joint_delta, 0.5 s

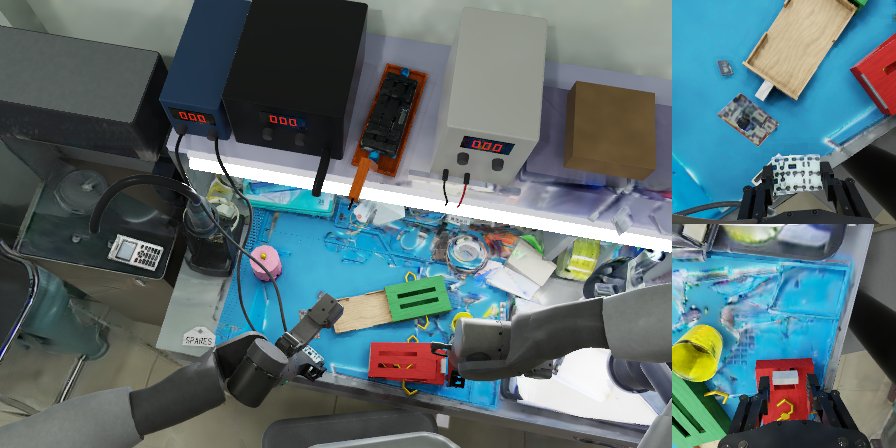R joints 96 44 -134 -122 -104 -53 3, 251 -177 104, -1 0 -100, -98 17 1, 35. L joints -48 49 83 -121 -100 51 47, 291 79 96, 21 -27 -94, -70 -71 5, 45. Camera 127 42 1163, 37 -3 -93, -8 -100 0

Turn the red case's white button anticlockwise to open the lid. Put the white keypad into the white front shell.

R531478565590566469455495 L437652447585589538200490
